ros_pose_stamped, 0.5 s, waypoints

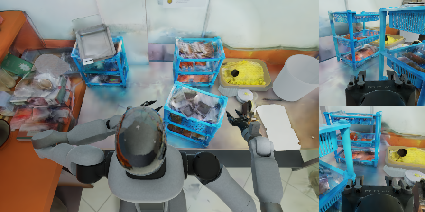R 371 -476 206, 89 14 -43, 16 -99 0, 54. L 436 -42 181, 62 -73 -30, -76 -65 0, 54. Camera -182 -44 1193, 51 0 -86, 0 -100 0
right_pose: {position: {x: 0.3714, y: -0.4759, z: 0.2057}, orientation: {x: -0.842, y: -0.068, z: -0.533, w: 0.042}}
right_gripper: {position: 0.0535}
left_pose: {position: {x: 0.4358, y: -0.0418, z: 0.1809}, orientation: {x: 0.733, y: -0.338, z: 0.536, w: 0.247}}
left_gripper: {position: 0.0538}

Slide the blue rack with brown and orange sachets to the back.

right_pose: {position: {x: 0.2001, y: -0.3994, z: 0.1496}, orientation: {x: -0.838, y: -0.059, z: -0.541, w: 0.038}}
right_gripper: {position: 0.0563}
left_pose: {position: {x: 0.3225, y: -0.0167, z: 0.1380}, orientation: {x: 0.723, y: -0.371, z: 0.518, w: 0.266}}
left_gripper: {position: 0.0561}
